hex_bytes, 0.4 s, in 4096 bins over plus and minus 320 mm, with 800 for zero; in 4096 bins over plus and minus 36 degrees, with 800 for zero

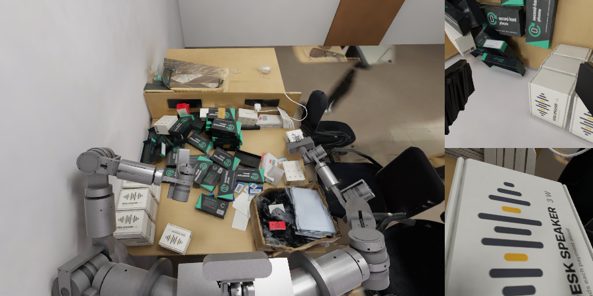R 523 1313 1006, 7 46 89, 93 -36 12, 96. L -206 966 558, -26 82 50, -7 50 -86, 65. Camera 1415, 0 82 57, 100 0 0

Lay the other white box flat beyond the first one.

8277F87E084A7EA7BE007800800800800800800544
